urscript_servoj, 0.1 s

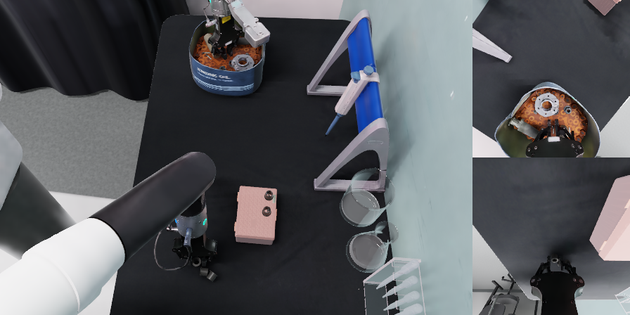R joints 90 7 -122 -72 39 58 49, 423 -72 25, 1 -21 -98, 100 4 0, 24. L joints -88 68 106 -76 -30 45 -58, 420 457 83, 5 -5 -100, -74 -68 0, 11. Camera 533 -286 888, -6 48 -88, 99 12 0
servoj([1.5686, 0.1291, -2.1212, -1.2561, 0.6840, 1.0114, 0.8495]) # right
rq_move(167) # right
servoj([-1.5365, 1.1819, 1.8579, -1.3281, -0.5286, 0.7771, -1.0069]) # left
rq_move(216) # left

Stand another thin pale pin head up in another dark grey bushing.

servoj([1.5598, 0.1306, -2.1230, -1.2513, 0.6820, 1.0082, 0.8422]) # right
servoj([-1.5279, 1.1790, 1.8525, -1.3230, -0.5376, 0.7729, -0.9955]) # left
rq_move(219) # left
